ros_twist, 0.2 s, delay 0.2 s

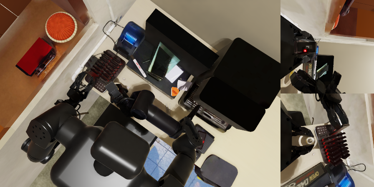R 208 207 42, 15 52 -84, 96 -27 0, 35. L 179 350 111, 98 3 21, 2 -100 6, 49. Camera 212 23 1182, 6 4 -100, 62 -79 0

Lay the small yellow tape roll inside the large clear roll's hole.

right_twist: {linear: {x: -0.002, y: -0.002, z: -0.019}, angular: {x: 0.00, y: 0.00, z: 0.00}}
right_gripper: {position: 0.024}
left_twist: {linear: {x: 0.001, y: 0.001, z: -0.007}, angular: {x: 0.00, y: 0.00, z: 0.00}}
left_gripper: {position: 0.030}
